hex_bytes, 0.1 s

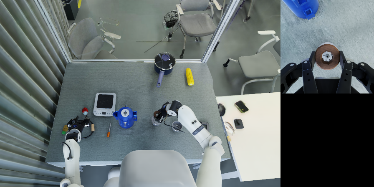R 128 1069 427, -34 92 18, 48 1 88, 54. L -372 1137 435, -2 57 82, -100 0 -3, 57. Camera 1211, 1 88 48, 100 -1 0

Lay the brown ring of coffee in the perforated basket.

78C82D7C77F780B7F77118008008008008008005D7
